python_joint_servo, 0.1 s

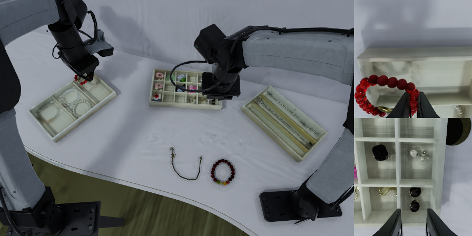R joints 32 108 74 -49 6 38, 319 -128 49, 16 -3 -99, -10 -100 1, 24. L joints -7 123 98 -66 0 39, 404 263 59, -1 1 -100, -72 -70 0, 9. Camera -22 31 593, 45 -6 -89, -6 -100 3
right.servo_j([0.564, 1.885, 1.284, -0.847, 0.107, 0.657])
right.gripper.move(0.024)
left.servo_j([-0.122, 2.139, 1.704, -1.150, -0.007, 0.678])
left.gripper.move(0.009)

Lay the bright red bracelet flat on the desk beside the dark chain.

right.gripper.move(0.025)
left.servo_j([-0.121, 2.134, 1.712, -1.162, -0.005, 0.679])
left.gripper.move(0.000)
